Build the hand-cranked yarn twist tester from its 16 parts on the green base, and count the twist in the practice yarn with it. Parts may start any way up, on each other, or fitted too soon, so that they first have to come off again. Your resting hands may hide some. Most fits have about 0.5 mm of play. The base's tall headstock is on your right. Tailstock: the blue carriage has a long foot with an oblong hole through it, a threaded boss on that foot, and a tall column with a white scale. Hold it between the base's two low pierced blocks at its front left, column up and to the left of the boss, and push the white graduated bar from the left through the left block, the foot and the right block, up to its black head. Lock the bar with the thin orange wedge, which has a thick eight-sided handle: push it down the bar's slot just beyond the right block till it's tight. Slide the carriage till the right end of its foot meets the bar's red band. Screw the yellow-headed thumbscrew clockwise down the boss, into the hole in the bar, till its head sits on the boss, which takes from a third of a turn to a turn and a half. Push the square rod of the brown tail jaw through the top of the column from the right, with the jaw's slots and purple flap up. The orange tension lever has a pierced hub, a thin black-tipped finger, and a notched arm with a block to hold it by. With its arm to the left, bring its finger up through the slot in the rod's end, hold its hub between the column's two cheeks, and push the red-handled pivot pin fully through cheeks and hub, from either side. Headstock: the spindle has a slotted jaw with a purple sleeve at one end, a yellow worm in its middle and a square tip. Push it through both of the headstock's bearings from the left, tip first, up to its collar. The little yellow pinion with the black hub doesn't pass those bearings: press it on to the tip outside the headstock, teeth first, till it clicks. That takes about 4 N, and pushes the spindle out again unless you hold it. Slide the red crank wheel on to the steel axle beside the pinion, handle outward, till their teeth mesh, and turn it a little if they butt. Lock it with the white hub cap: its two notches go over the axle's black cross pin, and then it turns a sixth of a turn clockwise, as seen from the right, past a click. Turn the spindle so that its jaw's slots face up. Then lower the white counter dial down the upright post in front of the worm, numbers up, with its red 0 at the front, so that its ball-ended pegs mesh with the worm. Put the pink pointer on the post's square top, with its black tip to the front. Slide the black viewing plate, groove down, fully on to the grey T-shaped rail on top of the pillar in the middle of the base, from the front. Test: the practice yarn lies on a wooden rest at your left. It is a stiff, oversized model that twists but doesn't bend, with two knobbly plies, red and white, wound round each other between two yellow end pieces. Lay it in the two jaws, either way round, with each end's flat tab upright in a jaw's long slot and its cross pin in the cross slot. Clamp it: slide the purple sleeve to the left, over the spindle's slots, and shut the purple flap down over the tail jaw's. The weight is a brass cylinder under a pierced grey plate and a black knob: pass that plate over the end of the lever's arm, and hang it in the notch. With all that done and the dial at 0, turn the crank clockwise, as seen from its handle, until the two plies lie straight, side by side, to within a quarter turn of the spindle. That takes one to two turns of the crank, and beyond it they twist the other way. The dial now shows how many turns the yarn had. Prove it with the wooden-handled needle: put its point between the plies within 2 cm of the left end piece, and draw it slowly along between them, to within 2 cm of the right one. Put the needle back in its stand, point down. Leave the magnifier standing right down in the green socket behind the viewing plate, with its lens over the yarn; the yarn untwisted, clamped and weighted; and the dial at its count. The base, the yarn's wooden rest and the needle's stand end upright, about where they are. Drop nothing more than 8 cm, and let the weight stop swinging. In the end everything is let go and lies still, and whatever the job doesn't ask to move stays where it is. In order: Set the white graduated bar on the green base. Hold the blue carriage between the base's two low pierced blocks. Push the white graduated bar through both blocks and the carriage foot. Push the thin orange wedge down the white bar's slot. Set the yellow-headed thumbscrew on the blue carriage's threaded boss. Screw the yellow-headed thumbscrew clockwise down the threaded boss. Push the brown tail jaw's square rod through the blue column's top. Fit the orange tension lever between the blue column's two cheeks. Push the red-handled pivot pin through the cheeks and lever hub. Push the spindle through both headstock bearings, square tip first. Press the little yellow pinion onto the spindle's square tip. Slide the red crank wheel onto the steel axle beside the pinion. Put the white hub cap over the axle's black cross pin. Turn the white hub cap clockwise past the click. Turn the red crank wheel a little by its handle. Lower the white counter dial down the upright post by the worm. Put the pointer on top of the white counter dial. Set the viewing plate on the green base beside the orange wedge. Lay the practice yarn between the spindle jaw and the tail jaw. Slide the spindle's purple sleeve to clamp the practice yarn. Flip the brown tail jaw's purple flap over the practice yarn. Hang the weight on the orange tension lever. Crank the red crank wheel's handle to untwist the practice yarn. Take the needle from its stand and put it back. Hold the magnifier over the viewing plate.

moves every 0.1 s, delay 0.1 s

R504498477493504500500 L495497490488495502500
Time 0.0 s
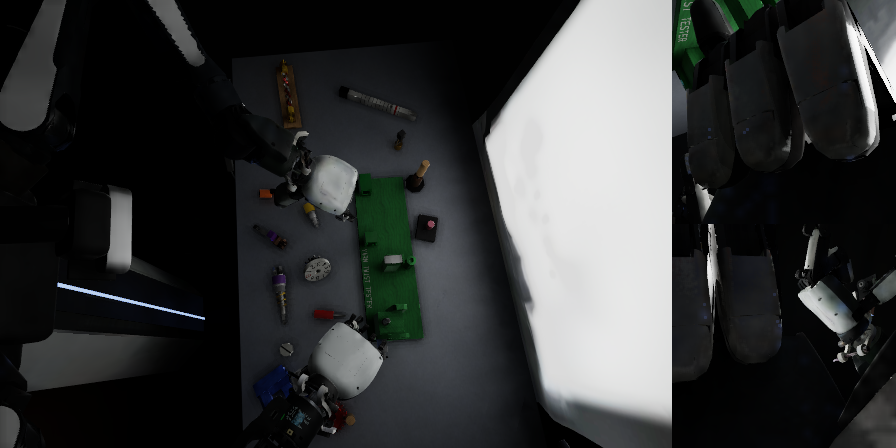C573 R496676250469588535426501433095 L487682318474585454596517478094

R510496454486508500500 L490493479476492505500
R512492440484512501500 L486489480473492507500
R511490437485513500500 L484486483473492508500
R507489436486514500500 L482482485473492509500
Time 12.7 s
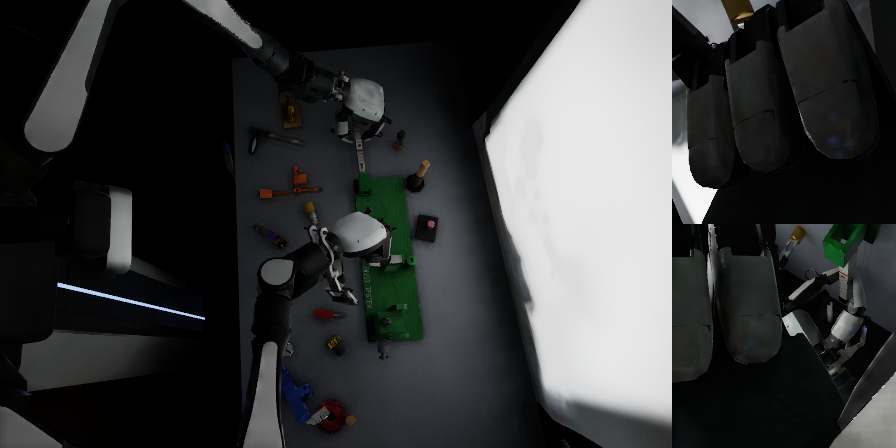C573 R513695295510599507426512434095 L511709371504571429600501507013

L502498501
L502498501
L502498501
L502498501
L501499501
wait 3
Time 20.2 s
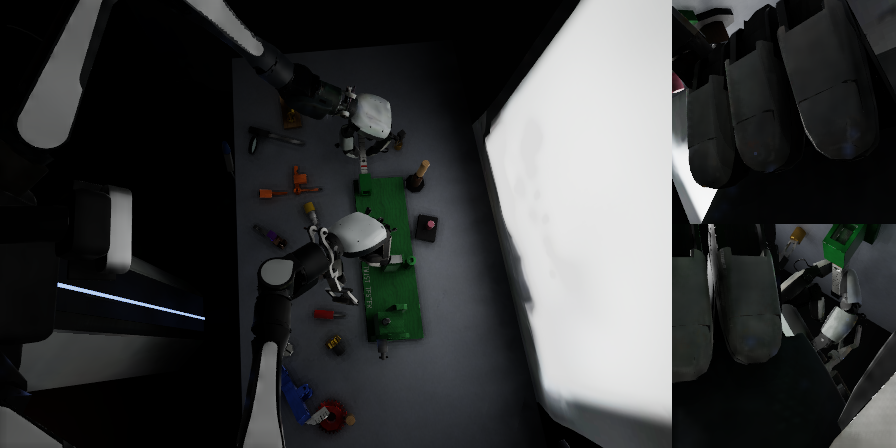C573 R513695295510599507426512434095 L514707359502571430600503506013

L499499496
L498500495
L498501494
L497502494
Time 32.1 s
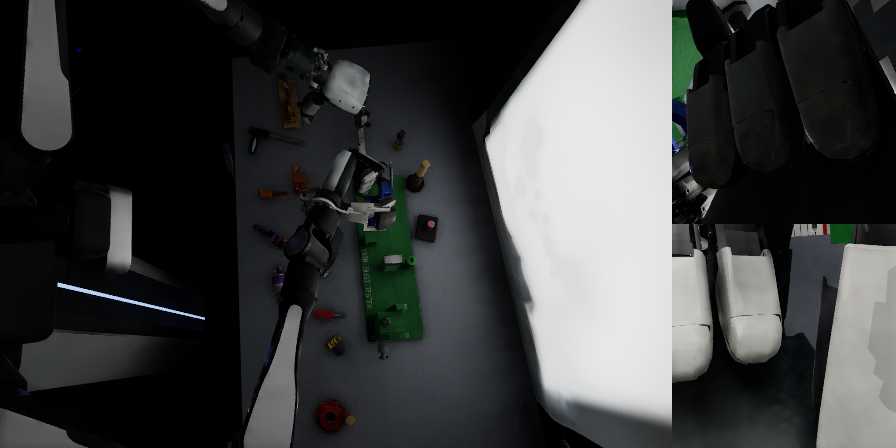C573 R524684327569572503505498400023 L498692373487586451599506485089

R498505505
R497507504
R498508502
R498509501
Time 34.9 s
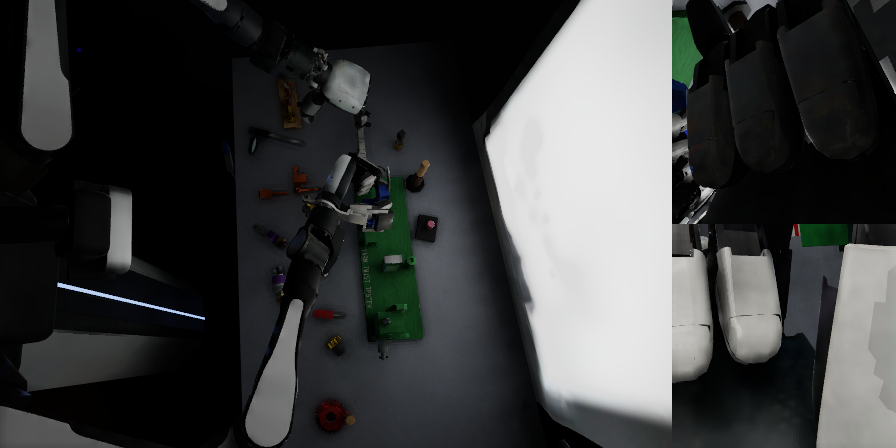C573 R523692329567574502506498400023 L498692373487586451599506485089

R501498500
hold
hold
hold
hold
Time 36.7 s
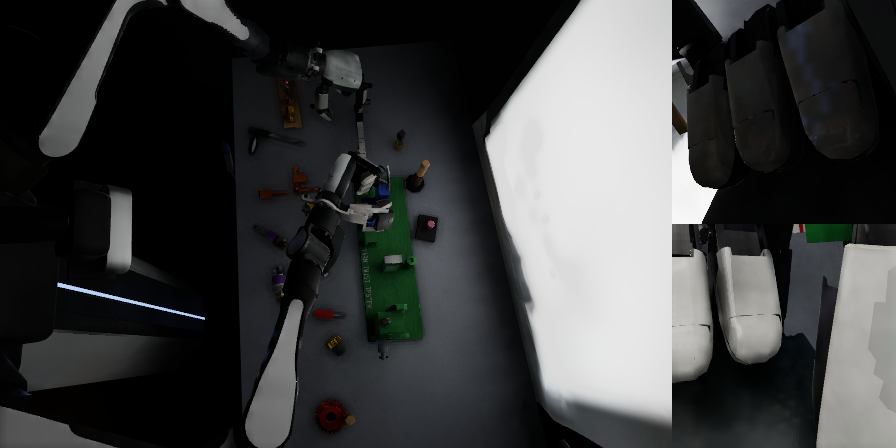C573 R523691329567574503506498400023 L503710390519568430598493520052

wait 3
L500500498
L500499495
L500500493
L500500492
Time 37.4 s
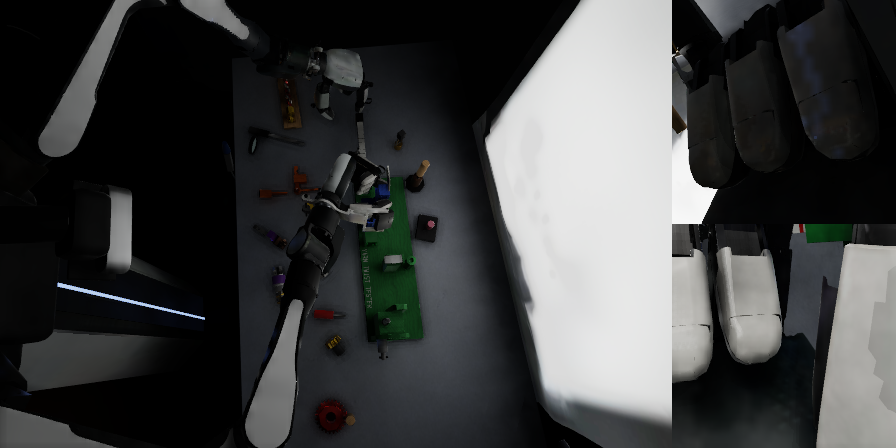C573 R523691329567574503506498400023 L503709390520569430598492520052

L500500491
L500500492
L500500492
L500501492
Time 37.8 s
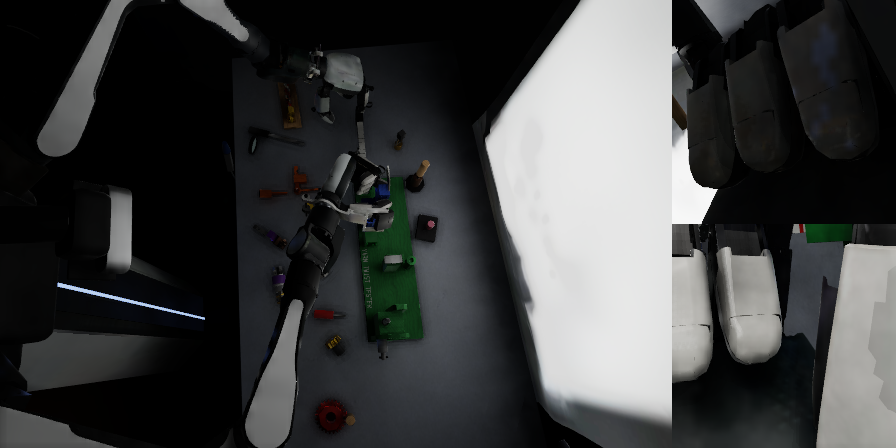C573 R523691329567574503506498400023 L503709387520568430598492520052

L500501492
L500501490
L500500489
L500500488
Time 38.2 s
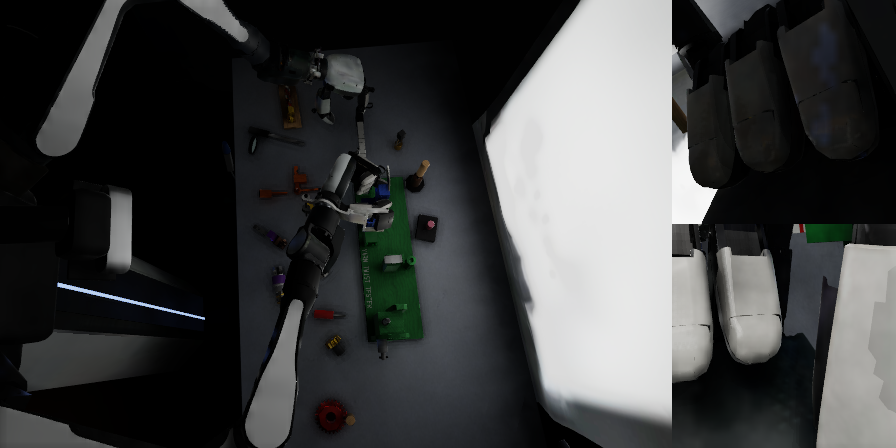C573 R523691329567574503506498400023 L504709387521570432597492521052

L500500486
L500501485
L501501483497501499500
L501501481497502499500
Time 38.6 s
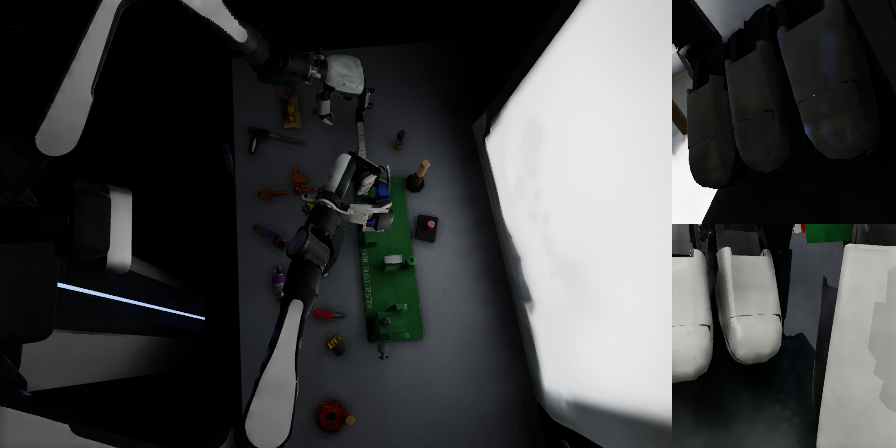C573 R523691329567574503506498400023 L504708386521571433597492522052

L501501478497502499500
L501501476496502499500
L500500500500500500500
L500500500
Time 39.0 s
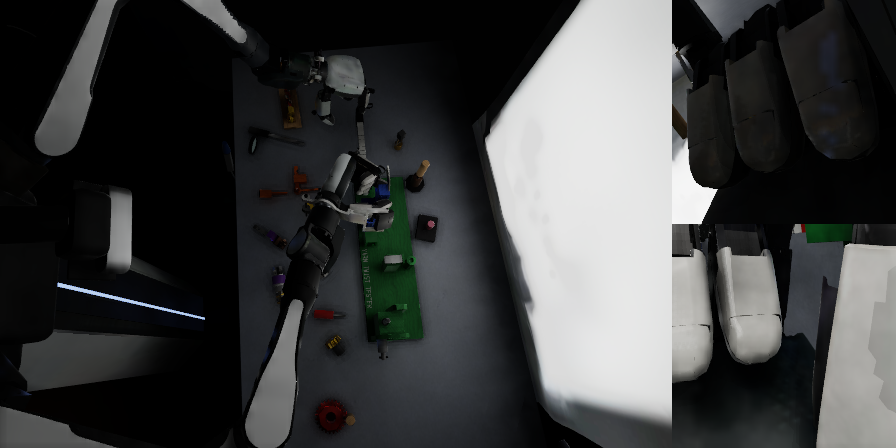C573 R523691329567574503506498400023 L504708386522573435597492523052

L500501497
L500501497
L500501497
L500501497
L500501495
L500501496
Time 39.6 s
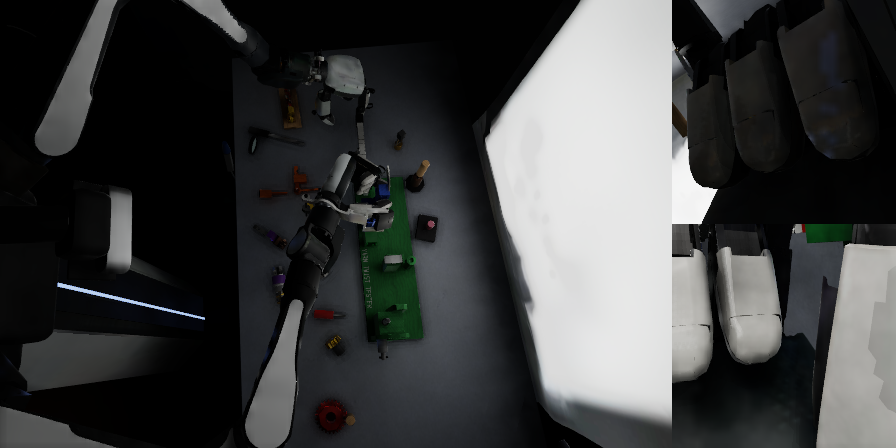C573 R523691329567574503506498400023 L504708386521573435597492523052

L500501496
L500501496
L500501495
L500501494
L500501494
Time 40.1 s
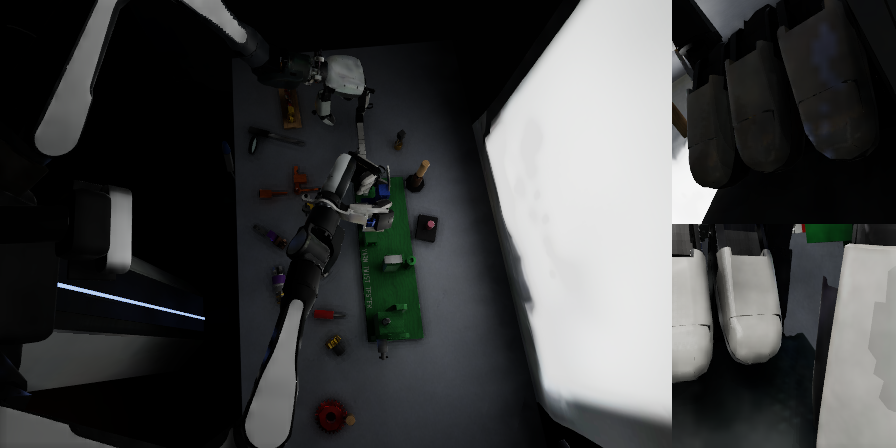C573 R523691329567574503506498400023 L504708386522573435597492523052

L500501495
L500500495
L500501494
L500501494
L500501495
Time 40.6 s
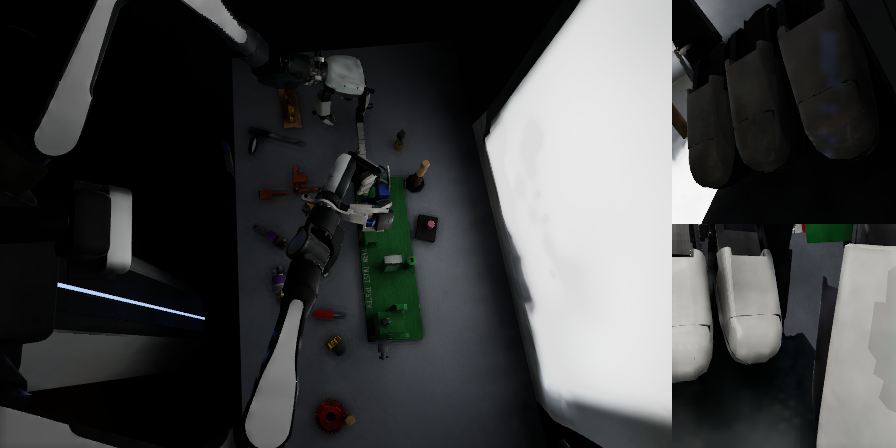C573 R523691329567574503506498400023 L504708386522573435597492523052

L500501495
L500500495
L500501496
L500501496
L500501496
L500501497
L500501497
R498500500 L500501497
R499500500 L500501497
R500501501 L500500498
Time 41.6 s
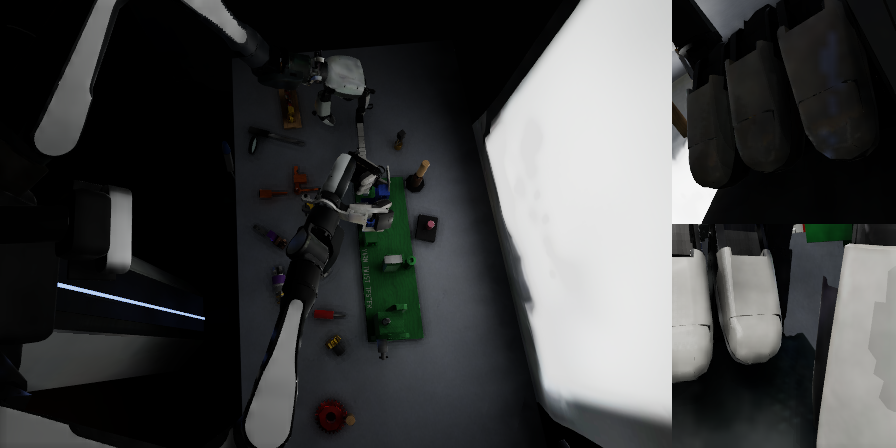C573 R523691329567574503506498400023 L504708386522573435597492523052

R501502500
R501502500
R502502500
R502502499
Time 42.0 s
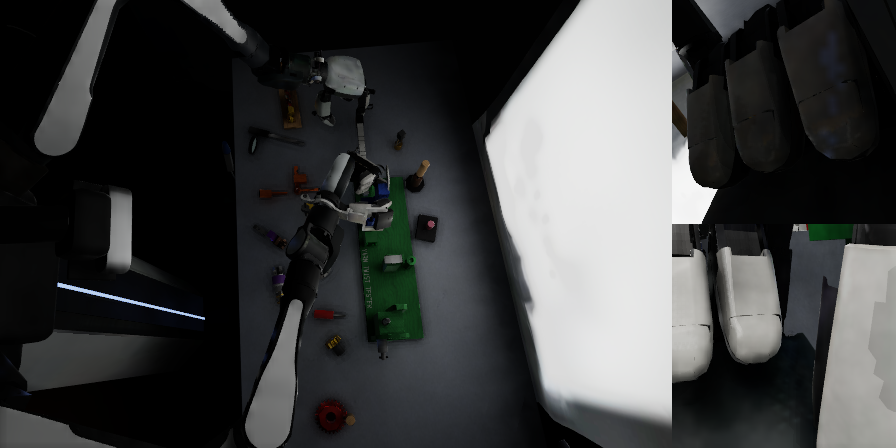C573 R523691329568574503507498400023 L504708386521573435597492523052

R502501500
R501500500
R501499500 L499501503
R500498500 L499501503
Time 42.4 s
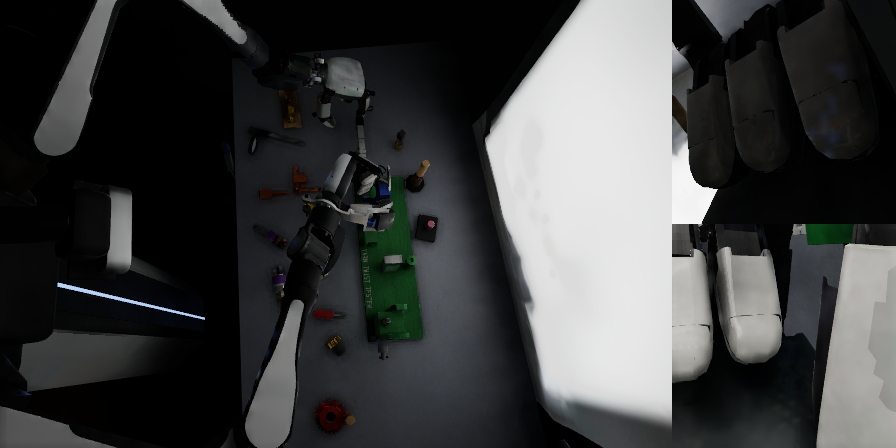C573 R524691329567574503506498400022 L504708384521572434597492522052

R499498501 L499500503
R499499501 L499500502
R498500500 L500500502
R498500500 L500500502
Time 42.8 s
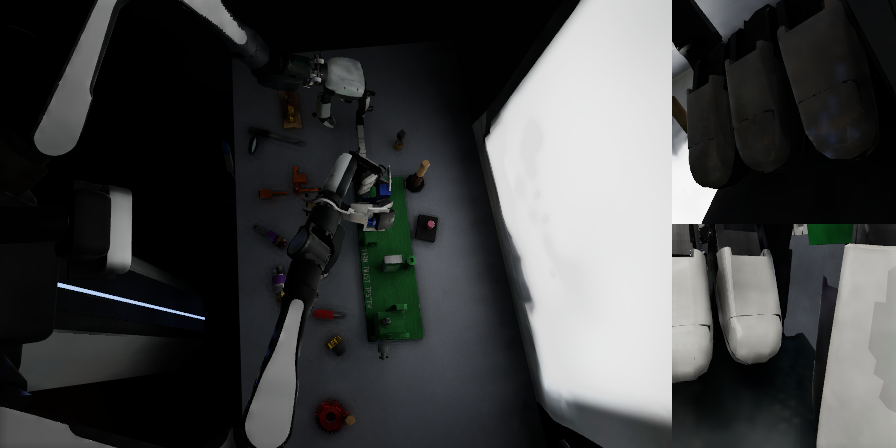C573 R523691329567574503506498400022 L504708384522572434597491522052

R498501500
R499502500 L500500501
R500502499
R501502500
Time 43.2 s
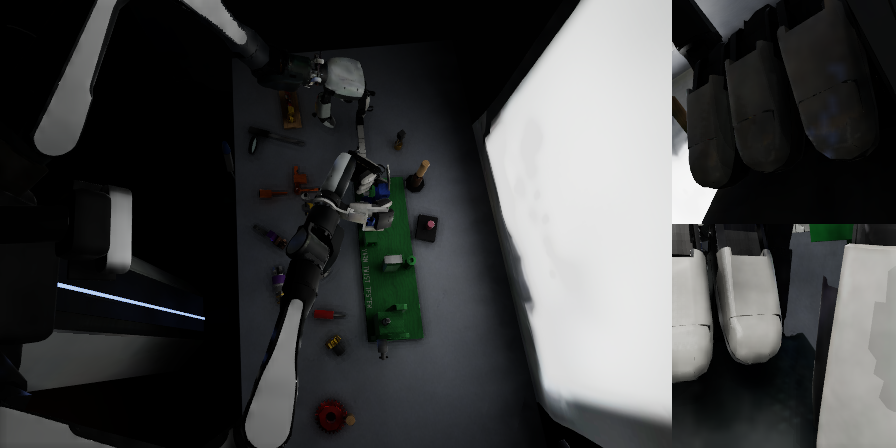C573 R523691329568574503506498400022 L504708384521572434597491522052

R501502500 L500500500
R500502499
R500502499 L500500499
R500502500
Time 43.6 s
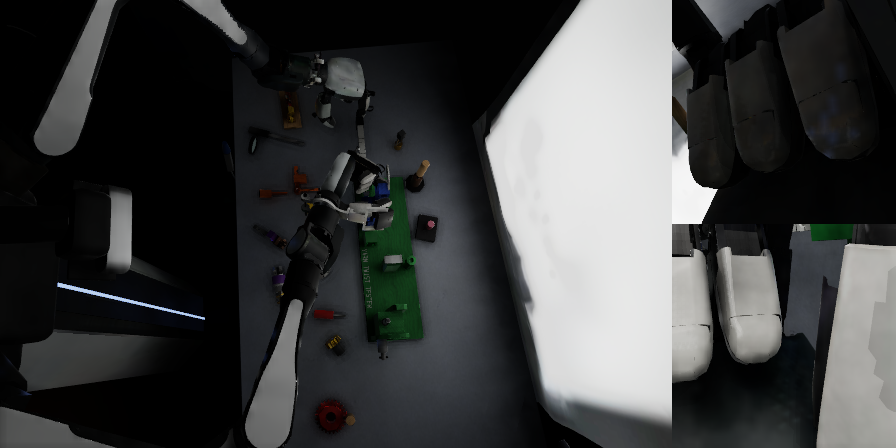C573 R523691329568574503507498400022 L504708384522572434597491522052

R500502500
L500500499
L500500498
L500500498
L500500498
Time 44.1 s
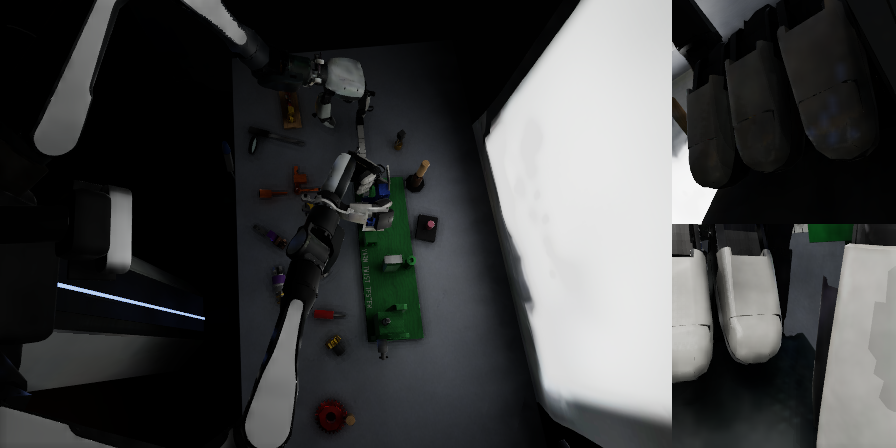C573 R523691329568574503507498400022 L504708384522572434597491523052

L500500498
L500500498
L500500498
L500500498
L500500498
L500500498
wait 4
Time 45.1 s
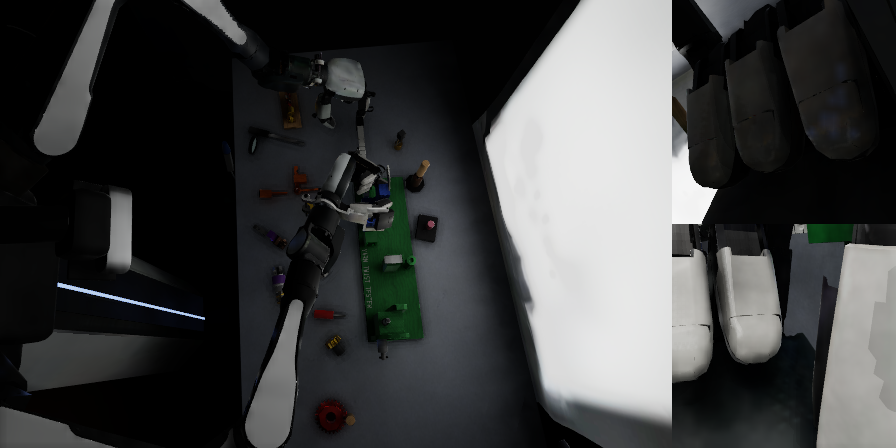C573 R523691329568574503507498400022 L504708384522572434597492523052

L500501499
hold
L500500500
hold
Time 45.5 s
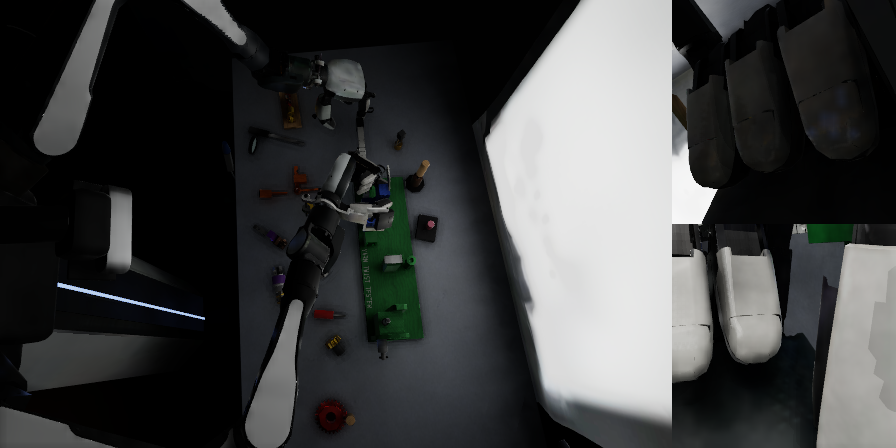C573 R523691329568574503507498400022 L504708383521572434597492522052

hold
hold
L500501499
hold
hold
